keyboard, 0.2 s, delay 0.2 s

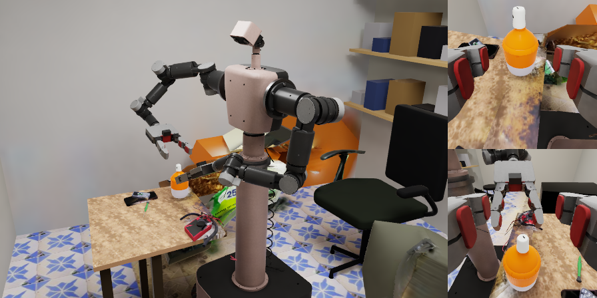R -218 672 1787, 50 22 -84, -86 2 -51, 106. L -167 773 1725, -52 50 69, 81 3 59, 106. Base. Camera 912, 0 34 94, 100 0 0

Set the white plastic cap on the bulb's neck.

esc
